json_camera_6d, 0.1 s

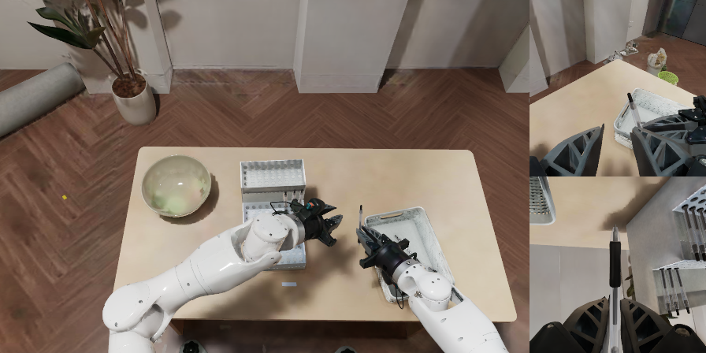R 265 144 1188, -45 -50 74, -89 32 -33, 9. L 176 96 1107, 72 -17 67, 60 64 -48, 23. Camera 1300, 0 -50 -87
{"right": {"position": [0.265, 0.144, 1.188], "rotation": [0.075, 0.806, 0.587, -0.888, 0.322, -0.329], "gripper": 0.009}, "left": {"position": [0.176, 0.096, 1.107], "rotation": [0.345, -0.754, -0.559, 0.602, 0.635, -0.484], "gripper": 0.023}}

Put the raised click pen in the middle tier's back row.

{"right": {"position": [0.250, 0.142, 1.189], "rotation": [0.076, 0.758, 0.648, -0.866, 0.372, -0.334], "gripper": 0.000}, "left": {"position": [0.182, 0.098, 1.107], "rotation": [0.347, -0.756, -0.554, 0.589, 0.636, -0.499], "gripper": 0.024}}
